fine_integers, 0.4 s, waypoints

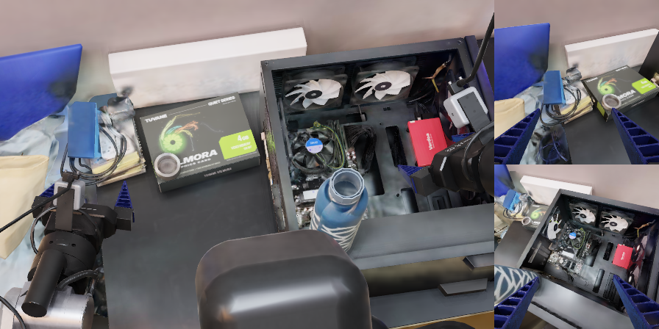R 339 -315 361, 59 32 -74, 37 -92 -11, 103. L 449 210 195, 90 -25 -36, -29 -96 -4, 99. Camera -70 30 1332, 41 -7 -91, -16 -99 0
33898,-31474,36108,-26924,-4662,-9955,10340,44913,20963,19503,24560,-3896,16938,9930

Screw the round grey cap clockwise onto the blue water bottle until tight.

33839,-30670,38884,-25151,-4981,-10839,10340,46093,19293,18582,24645,-6016,15606,9848
